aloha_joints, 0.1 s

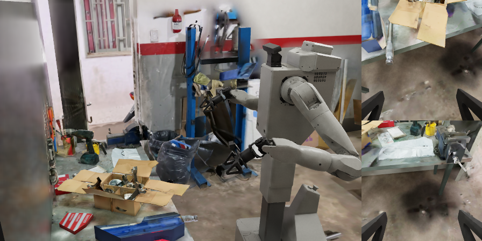R joints 24 -40 -18 142 -64 -53 -27, 447 -319 302, 86 10 -50, 12 -99 -1, 89. L joints -31 40 26 -130 49 53 0, 452 410 229, 78 -13 -61, -16 -99 0, 89. Torso joints -222. Base. Head 0 20. Camera 835 1776 989, -10 -93 -34, -99 11 0
[-0.532, 0.706, 0.458, -2.273, 0.849, 0.921, -0.007, 0.99, 0.421, -0.701, -0.308, 2.487, -1.114, -0.929, -0.473, 0.99, -0.222, 0.000, 0.000, 0.000, 0.000, 0.350]

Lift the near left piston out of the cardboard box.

[-0.532, 0.706, 0.458, -2.273, 0.849, 0.921, -0.007, 0.99, 0.421, -0.701, -0.308, 2.487, -1.114, -0.929, -0.473, 1.00, -0.208, 0.000, 0.000, 0.000, 0.000, 0.350]
